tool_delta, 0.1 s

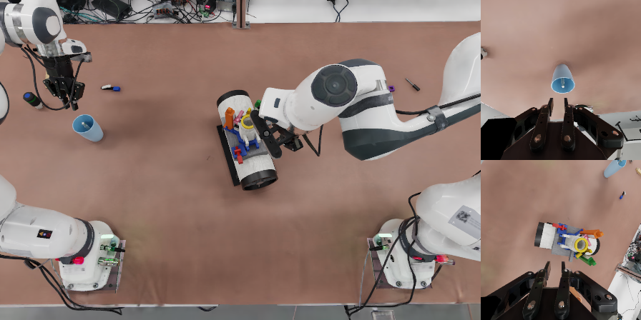R 101 718 351, -14 96 24, -49 -27 83, 26. L -587 853 522, -8 84 -53, 98 -2 -19, 25. Camera 1038, 0 94 35, 100 0 0

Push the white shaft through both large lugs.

R500500500500500500499 L527500514487486484501
